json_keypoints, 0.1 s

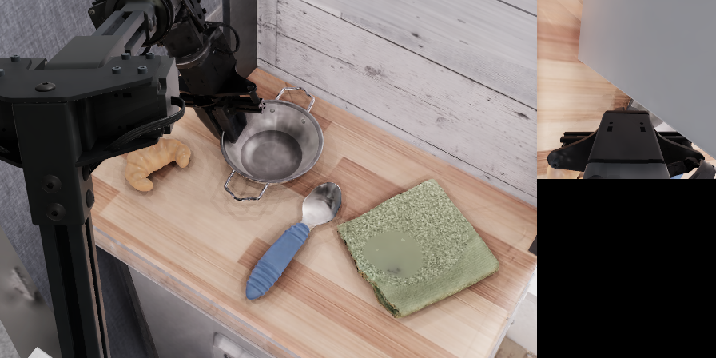R 325 164 27, 7 -37 -93, 17 -91 38, 5. Camera -12 -121 599, 45 32 -83, 58 -82 0
{"arm": {"points": [317.1, 207.8, 138.3, 323.3, 175.1, 22.3, 327.6, 152.0, 31.8]}}

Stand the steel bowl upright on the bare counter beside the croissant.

{"arm": {"points": [317.2, 208.2, 137.2, 321.7, 184.9, 17.3, 329.6, 142.8, 34.6]}}
